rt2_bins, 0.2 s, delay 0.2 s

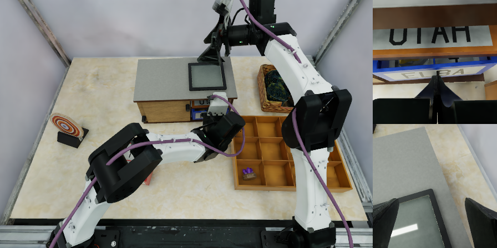R 556 -48 235, 25 93 -26, 96 -26 -2, 87. L 409 -81 39, 93 2 -37, 1 -100 -1, 0. Camera -5 -5 709, 50 2 -87, 0 -100 -2

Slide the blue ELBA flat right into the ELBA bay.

0 128 127 129 128 129 128 0 128 128 128 128 128 129 255
